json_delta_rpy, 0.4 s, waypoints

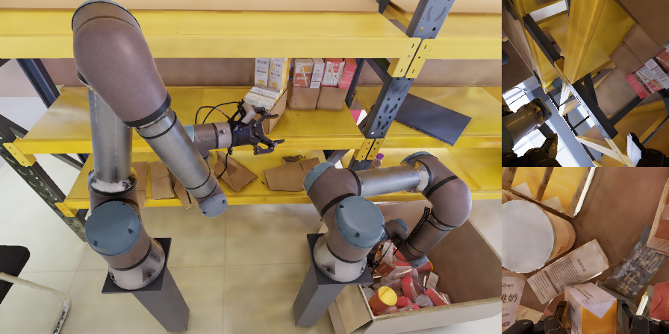R 215 -653 -676, -5 -16 -99, 88 45 -12, 59. L 313 -132 149, 34 -93 -15, 78 19 60, 77. Camera -334 -3 660, 68 -4 -73, -4 -100 2

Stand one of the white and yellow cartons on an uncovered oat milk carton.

{"right": {"position": {"x": 1.7, "y": -3.6, "z": -0.2}, "rotation": {"roll": 0.0, "pitch": 0.0, "yaw": -0.1}, "grip": 0.23}, "left": {"position": {"x": -13.6, "y": -120.9, "z": -125.4}, "rotation": {"roll": 6.9, "pitch": -33.8, "yaw": -21.1}, "grip": 0.87}}
